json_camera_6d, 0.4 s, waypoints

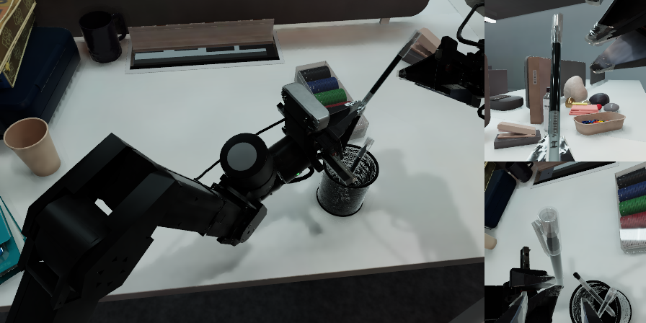R 224 -108 511, -60 -11 79, 78 9 61, 37. L 164 -75 573, 81 -59 1, 51 69 -52, 7. Camera 605, 0 -62 -79
{"right": {"position": [0.224, -0.108, 0.511], "rotation": [0.139, -0.990, -0.029, 0.785, 0.092, 0.613], "gripper": 0.037}, "left": {"position": [0.164, -0.075, 0.573], "rotation": [-0.299, -0.428, -0.853, 0.507, 0.686, -0.522], "gripper": 0.007}}

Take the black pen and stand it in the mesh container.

{"right": {"position": [0.209, -0.128, 0.536], "rotation": [-0.002, -0.991, 0.131, 0.787, 0.079, 0.611], "gripper": 0.032}, "left": {"position": [0.164, -0.075, 0.573], "rotation": [-0.299, -0.429, -0.853, 0.507, 0.686, -0.522], "gripper": 0.000}}
